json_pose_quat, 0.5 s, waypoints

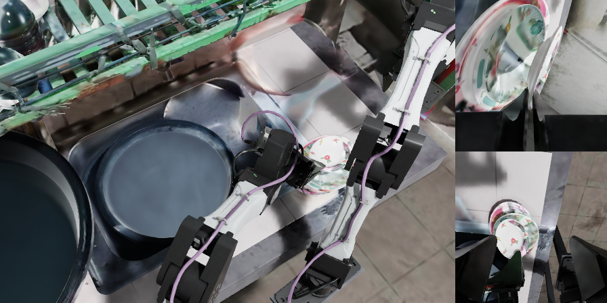R 159 -570 241, -1 -36 -93, -100 -3 2, 86. L 199 -397 70, 11 -85 -52, 6 -52 85, 5. Camera -121 109 1017, 43 -32 -85, -59 -80 0
{"right": {"position": [0.159, -0.570, 0.241], "rotation": [0.133, 0.705, -0.685, 0.125], "gripper": 0.086}, "left": {"position": [0.199, -0.397, 0.070], "rotation": [0.488, 0.871, 0.055, 0.032], "gripper": 0.005}}

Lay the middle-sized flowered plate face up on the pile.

{"right": {"position": [0.160, -0.574, 0.241], "rotation": [0.137, 0.703, -0.685, 0.133], "gripper": 0.087}, "left": {"position": [0.193, -0.401, 0.040], "rotation": [0.495, 0.866, 0.056, 0.032], "gripper": 0.017}}
